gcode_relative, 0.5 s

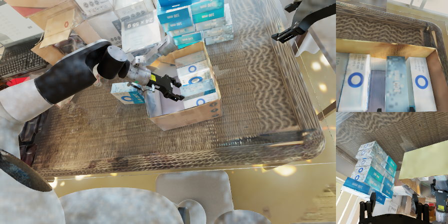R 470 -397 319, 47 44 -77, -83 51 -22, 69. L 429 -87 134, -3 -59 -80, -97 -16 16, 53. Camera 107 -211 718, 37 25 -89, -2 -96 -28

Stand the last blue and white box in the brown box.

T2 G91 G1 X-2.0 Y15.1 Z24.4 A0.0 B0.0 C0.0 S53.1
